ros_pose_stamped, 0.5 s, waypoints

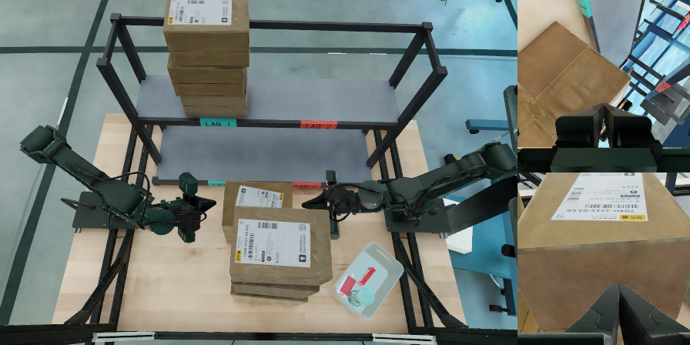R -34 -110 186, 6 94 -34, 100 -8 -4, 0. L -36 155 202, 38 -82 -44, 66 -10 74, 0. Camera -331 45 1028, 43 -2 -90, 0 -100 3
right_pose: {position: {x: -0.0345, y: -0.1103, z: 0.1864}, orientation: {x: -0.608, y: -0.548, z: -0.411, w: 0.402}}
right_gripper: {position: 0.0000}
left_pose: {position: {x: -0.0358, y: 0.1548, z: 0.2018}, orientation: {x: 0.740, y: 0.416, z: -0.043, w: 0.527}}
left_gripper: {position: 0.0000}

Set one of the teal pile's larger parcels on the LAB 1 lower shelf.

right_pose: {position: {x: -0.0353, y: -0.1103, z: 0.1860}, orientation: {x: -0.607, y: -0.549, z: -0.410, w: 0.403}}
left_pose: {position: {x: -0.0383, y: 0.1613, z: 0.1890}, orientation: {x: 0.746, y: 0.406, z: -0.037, w: 0.527}}
